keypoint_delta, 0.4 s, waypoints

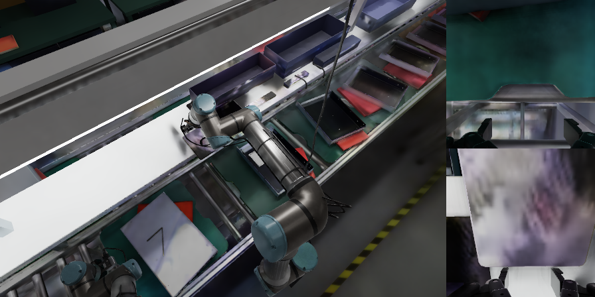R -143 896 659, -26 90 34, -79 0 -61, 55. L -515 1224 57, 0 100 0, 61 0 -79, 87. Camera 1269, 0 86 52, 100 0 0

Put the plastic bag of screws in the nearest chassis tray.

R554473440458484510461448555 L500500500498500503503500496
